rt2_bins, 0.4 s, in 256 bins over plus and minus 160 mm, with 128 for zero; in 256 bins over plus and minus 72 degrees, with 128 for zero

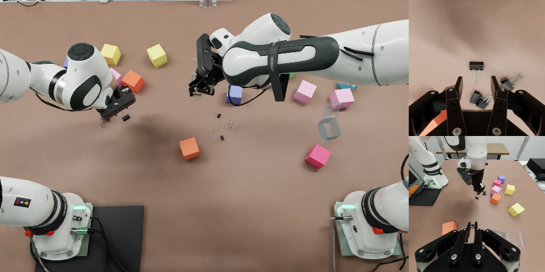R 380 60 237, -3 64 -77, 100 6 0, 15. L 377 350 80, 0 0 -100, -58 81 0, 47. Camera -95 17 1036, 35 1 -94, 0 -100 -1

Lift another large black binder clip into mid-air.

0 116 47 110 103 144 103 255 129 128 94 129 129 127 122
